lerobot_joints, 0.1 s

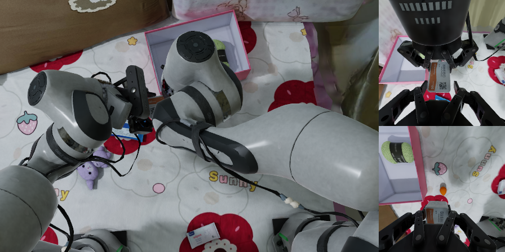R joints 0 1 40 -135 13 140 113, 386 56 182, -2 17 -99, -99 -13 0, 58. L joints -19 -19 2 -157 -53 141 109, 379 99 187, 7 -57 -82, -99 -11 -1, 76. Camera 113 26 1111, 22 -2 -97, -7 -100 0
{"right_j1.pos": 0.1, "right_j2.pos": 0.8, "right_j3.pos": 40.2, "right_j4.pos": -134.5, "right_j5.pos": 12.9, "right_j6.pos": 140.4, "right_j7.pos": 113.4, "right_grip.pos": 65, "left_j1.pos": -18.6, "left_j2.pos": -18.9, "left_j3.pos": 2.2, "left_j4.pos": -157.4, "left_j5.pos": -53.2, "left_j6.pos": 140.6, "left_j7.pos": 108.7, "left_grip.pos": 85}

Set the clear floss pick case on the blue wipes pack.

{"right_j1.pos": 0.1, "right_j2.pos": 0.8, "right_j3.pos": 40.2, "right_j4.pos": -134.5, "right_j5.pos": 12.9, "right_j6.pos": 140.4, "right_j7.pos": 113.4, "right_grip.pos": 43, "left_j1.pos": -18.8, "left_j2.pos": -17.8, "left_j3.pos": 2.4, "left_j4.pos": -156.5, "left_j5.pos": -53.1, "left_j6.pos": 140.4, "left_j7.pos": 108.7, "left_grip.pos": 72}
